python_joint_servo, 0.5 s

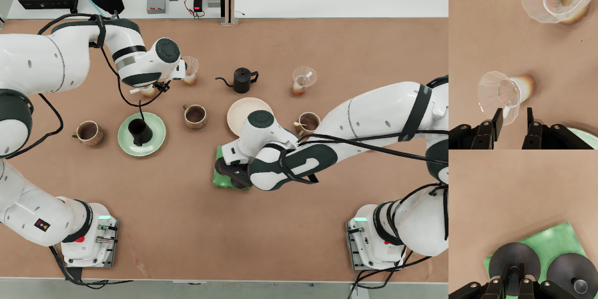R joints 40 18 27 -135 12 152 -95, 162 -38 61, -21 12 -97, 49 87 0, 16. L joints -29 12 -4 -126 45 131 -26, 520 315 150, 31 39 -87, -55 -67 -50, 34. Camera -92 12 1041, 35 1 -94, 1 -100 -1
right.servo_j([0.706, 0.309, 0.465, -2.362, 0.211, 2.660, -1.662])
right.gripper.move(0.016)
left.servo_j([-0.504, 0.206, -0.075, -2.198, 0.778, 2.293, -0.452])
left.gripper.move(0.034)

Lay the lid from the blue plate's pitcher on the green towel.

right.servo_j([0.702, 0.301, 0.467, -2.368, 0.216, 2.658, -1.666])
right.gripper.move(0.046)
left.servo_j([-0.499, 0.223, -0.070, -2.197, 0.791, 2.309, -0.460])
